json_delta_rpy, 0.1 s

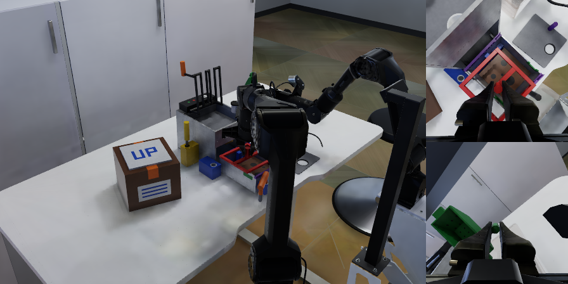R 522 -269 125, 100 3 -2, 1 -73 -68, 14. L 327 18 108, 24 -26 -94, -73 -68 0, 14. Camera -366 801 762, 63 -58 -52, -68 -73 0

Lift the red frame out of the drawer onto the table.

{"right": {"rotation": {"roll": -0.2, "pitch": 0.0, "yaw": 0.0}, "grip": 0.00}, "left": {"position": {"x": -0.4, "y": 14.2, "z": 0.0}, "rotation": {"roll": 0.1, "pitch": -0.1, "yaw": -0.3}, "grip": 0.00}}
